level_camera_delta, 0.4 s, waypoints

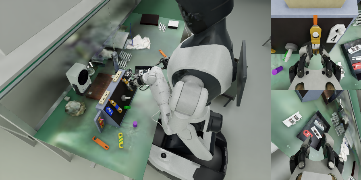R 184 867 924, -82 57 -8, -45 -55 70, 35. L -44 859 719, -68 69 26, 34 -3 94, 23. Camera 995, 0 79 62, 100 0 0

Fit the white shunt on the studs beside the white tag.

R500500500500500500501 L501502499500500500477
